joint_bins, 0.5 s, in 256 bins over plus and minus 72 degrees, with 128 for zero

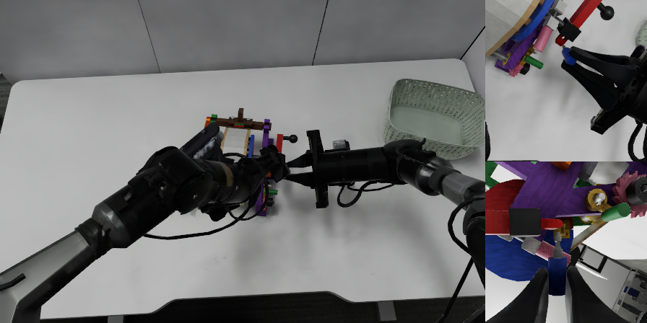R joints 10 107 -53 84 56 16, 332 -66 145, 16 87 -46, -88 -9 -47, 11. L joints -46 90 -75 -5 46 -68, 269 -11 238, 30 -46 -84, 31 -78 54, 99. Camera 14 11 861, 43 0 -90, -4 -100 -2

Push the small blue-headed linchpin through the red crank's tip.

128 127 128 128 127 129 0 128 128 128 128 128 128 254
